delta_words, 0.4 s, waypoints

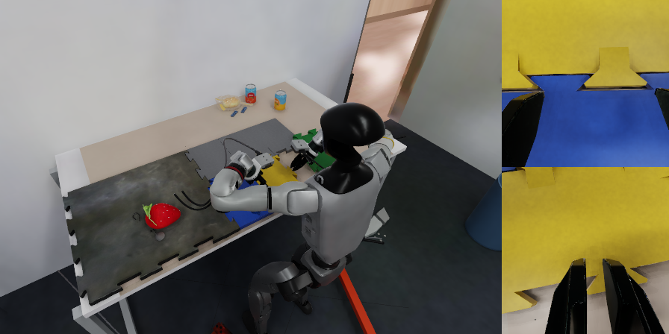R 164 764 796, -64 74 -20, -34 -4 94, 13. L 36 754 701, 41 88 25, 52 0 -86, 83. Camera 828, 0 69 72, 100 0 0

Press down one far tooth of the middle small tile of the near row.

R left 75 down 4 away 86 tipnear 4 cw 17 tipleft 6 close 12 L left 30 up 7 away 17 tipright 1 open 1
